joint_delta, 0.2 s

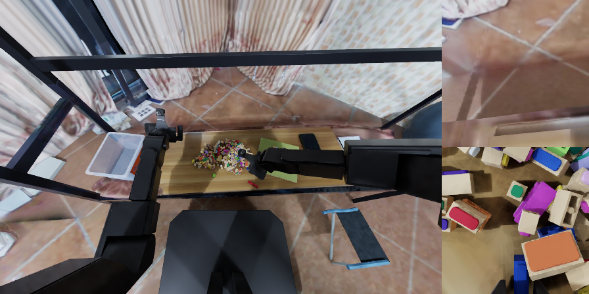R joints -45 35 98 -90 -52 -7 45, 447 -113 15, 13 22 -97, 88 -48 0, 15. L joints 7 -8 0 86 0 -1 -34, 616 265 118, 86 8 -51, 1 -99 -14, 99. Torso joints 160. Base. Camera 220 24 622, 50 0 -87, 0 -100 -1

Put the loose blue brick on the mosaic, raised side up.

R500500500500500501500485 L500500500500500500500499 B500500500
